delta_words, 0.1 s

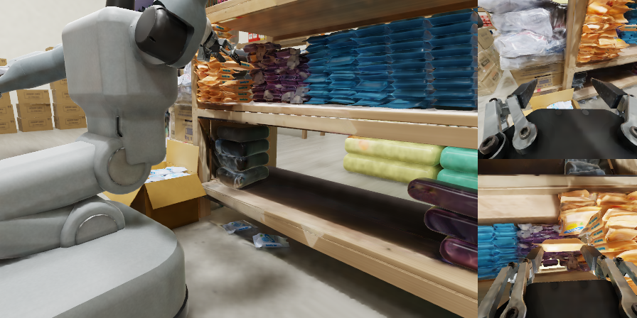R -22 -101 1137, 56 55 62, -72 -3 69, 67. L -438 -48 1356, 87 31 39, 42 -2 -91, 101. Camera 624, 0 22 97, 100 0 0

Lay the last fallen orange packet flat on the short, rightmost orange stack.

R left 2 up 11 away 40 tipaway 1 cw 1 tipright 4 close 17
